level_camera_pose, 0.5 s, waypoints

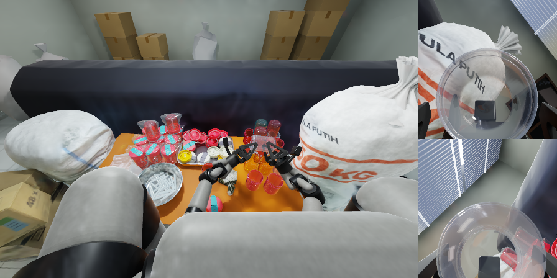R 256 467 434, -55 -44 71, 10 81 58, 69. L 196 475 436, 82 -40 41, -11 -81 -58, 89. Base. Camera 721, -1 70 72, 100 1 0
R564617359445456571510581558069 L549619359582460541489419442089 B500500500

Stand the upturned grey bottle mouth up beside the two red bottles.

R564617359445456571510581558054 L552616361582459541489419442054
